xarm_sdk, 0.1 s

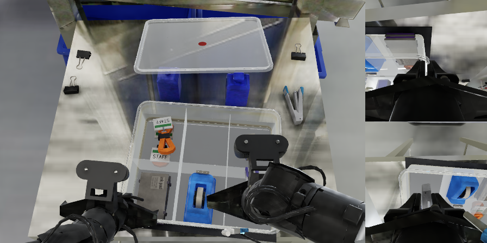R 189 -98 97, 26 2 -97, -1 100 2, 17. L 199 137 66, 57 -4 -82, 7 100 0, 3. Camera 7 -14 705, 49 6 -87, 4 -100 -5
right.set_servo_cartesian([188.9, -97.5, 97.2, 178.9, 15.0, -179.5])
right.set_gripper_position(193)
left.set_servo_cartesian([198.8, 137.3, 66.3, 179.9, 34.8, 175.9])
left.set_gripper_position(32)

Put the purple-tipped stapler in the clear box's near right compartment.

right.set_servo_cartesian([189.0, -96.5, 55.8, 179.1, 14.7, -179.4])
right.set_gripper_position(48)
left.set_servo_cartesian([198.8, 137.5, 66.2, 179.9, 34.8, 175.9])
left.set_gripper_position(0)
